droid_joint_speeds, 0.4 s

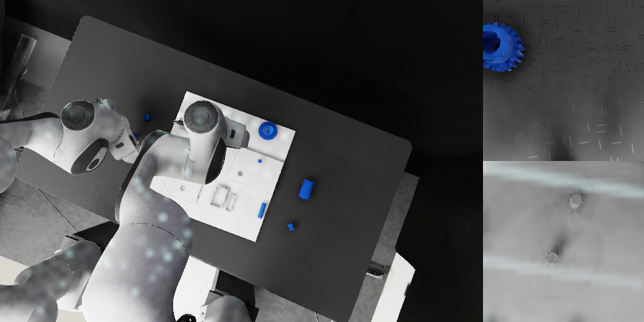R joints 51 31 -27 -121 23 146 46, 526 -19 82, 0 -1 -100, 12 -99 1, 60. L joints 12 22 -10 -146 15 167 74, 440 245 34, 0 -1 -100, -64 -77 1, 37. Camera 448 -132 910, 4 2 -100, 35 -94 0

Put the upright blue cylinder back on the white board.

[-0.07, -0.25, -0.05, -0.41, -0.07, 0.20, -0.35, 0.24, 0.00, 0.00, -0.01, 0.00, 0.02, 0.00, -0.01, 1.00]
